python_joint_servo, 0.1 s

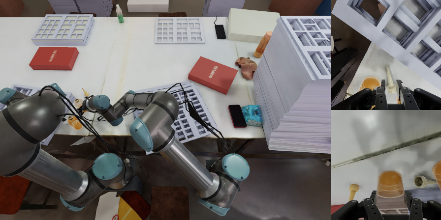R joints 144 -35 75 -179 -81 -8, 401 559 55, 31 70 -64, -91 41 0, 59. L joints 134 -78 116 -122 -108 108, 307 641 73, 14 -30 -94, 89 45 -1, 25. Camera -171 19 984, 51 1 -86, 1 -100 -1
right.servo_j([2.509, -0.611, 1.308, -3.130, -1.412, -0.140])
right.gripper.move(0.059)
left.servo_j([2.334, -1.353, 2.018, -2.124, -1.887, 1.886])
left.gripper.move(0.025)

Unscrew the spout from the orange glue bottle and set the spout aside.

right.gripper.move(0.020)
left.servo_j([2.344, -1.342, 2.017, -2.126, -1.897, 1.925])
